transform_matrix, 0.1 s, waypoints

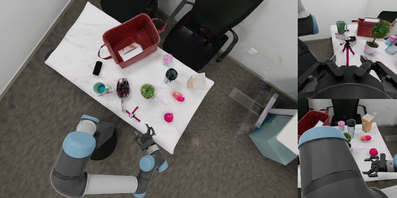R 385 193 151, -62 60 -51, 67 74 6, 85. Camera 401 364 1154, 0 4 -100, 98 21 1
matrix: -0.417 0.669 -0.616 0.385 0.304 0.741 0.599 0.193 0.857 0.063 -0.512 0.151; gripper: 0.085

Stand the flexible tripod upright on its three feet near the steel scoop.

done
